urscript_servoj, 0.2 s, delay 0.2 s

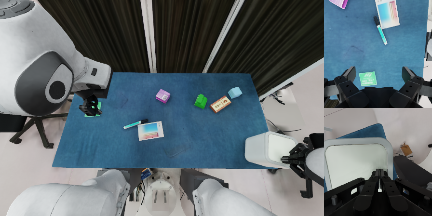R joints -25 -39 -32 -167 -26 130 24, 186 -498 184, 1 0 -100, -97 23 -1, 1. L joints 0 -41 -1 -154 1 113 44, 329 255 304, 0 2 -100, -100 -2 0, 85. Camera 149 10 750, 36 3 -93, 9 -100 0
servoj([-0.4439, -0.6888, -0.5656, -2.9225, -0.4525, 2.2649, 0.4157]) # right
rq_move(251) # right
servoj([0.0081, -0.7226, -0.0088, -2.6827, 0.0162, 1.9657, 0.7664]) # left
rq_move(0) # left

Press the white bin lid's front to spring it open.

servoj([-0.4454, -0.7163, -0.5537, -2.9130, -0.4458, 2.2271, 0.4161]) # right
rq_move(255) # right
